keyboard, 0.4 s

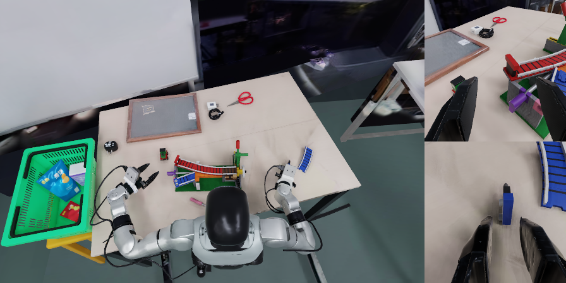R 316 1058 466, 32 47 82, 93 0 -37, 26. L -268 924 419, 64 18 75, 76 -2 -65, 51. Camera 1095, -2 86 51, 100 2 0

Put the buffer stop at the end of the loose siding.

R> d5 f6 w10 x1 L> x1
